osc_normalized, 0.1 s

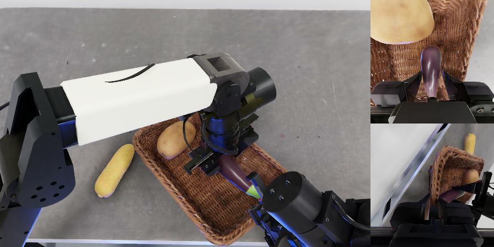R 141 -138 93, 41 35 -84, 64 54 54, 10. L 247 -92 80, -1 -14 -99, 64 -76 10, 50. Camera -33 -22 617, 57 2 -82, 4 -100 0

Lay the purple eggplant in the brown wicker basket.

[0.004, -0.002, 0.004, -0.001, -0.007, -0.004, 1.00, -0.015, 0.080, 0.084, 0.019, -0.028, -0.061, -0.11]
